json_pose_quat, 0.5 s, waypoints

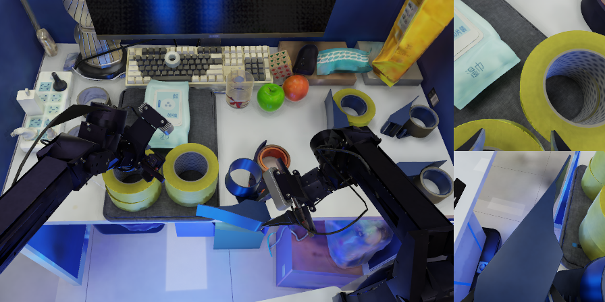R 227 -172 162, -11 82 -57, 99 14 1, 41. L 399 32 168, 38 -51 -77, -81 -59 0, 47. Camera -14 -3 858, 49 -15 -86, -20 -98 6
{"right": {"position": [0.227, -0.172, 0.162], "rotation": [0.349, -0.581, -0.668, -0.308], "gripper": 0.041}, "left": {"position": [0.399, 0.032, 0.168], "rotation": [0.151, 0.840, -0.426, 0.301], "gripper": 0.047}}

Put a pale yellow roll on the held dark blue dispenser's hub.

{"right": {"rotation": [0.350, -0.581, -0.667, -0.308], "gripper": 0.000}, "left": {"position": [0.389, -0.005, 0.189], "rotation": [0.163, 0.822, -0.469, 0.280], "gripper": 0.046}}
